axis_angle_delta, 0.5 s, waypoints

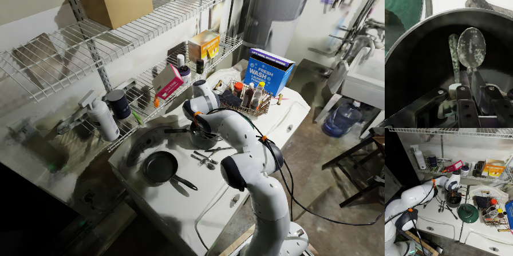R 644 -205 105, -19 -8 -98, -35 94 -1, 6. Camera 92 306 1056, 51 -36 -78, -58 -81 0

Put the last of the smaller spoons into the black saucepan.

position: 0.1 0.0 -2.5; rotation: 0.72 -0.68 -0.14 0.9; gripper: 0.0
